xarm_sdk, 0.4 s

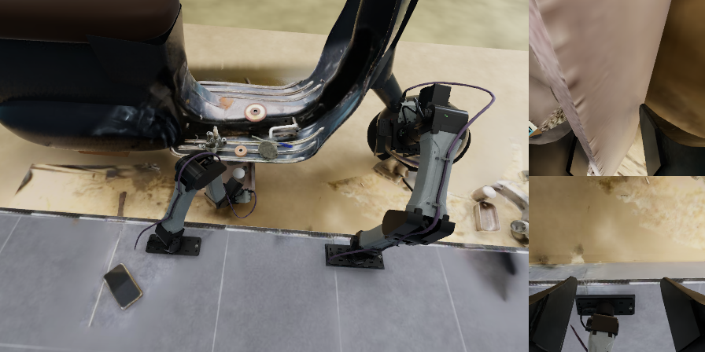R 267 -388 231, 45 -1 -89, -1 -100 1, 87. L 301 219 -212, 59 5 -81, -80 -6 -59, 44. Camera -197 -7 866, 49 2 -87, 6 -100 1
right.set_servo_cartesian([267.2, -388.3, 231.0, 179.6, -26.9, -0.4])
right.set_gripper_position(849)
left.set_servo_cartesian([301.2, 218.8, -212.3, -143.8, 0.3, -85.5])
left.set_gripper_position(431)

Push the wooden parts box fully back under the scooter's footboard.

right.set_servo_cartesian([267.0, -388.0, 231.2, 179.6, -26.9, -0.4])
right.set_gripper_position(850)
left.set_servo_cartesian([353.1, 227.9, -173.0, -138.9, -0.6, -86.5])
left.set_gripper_position(0)
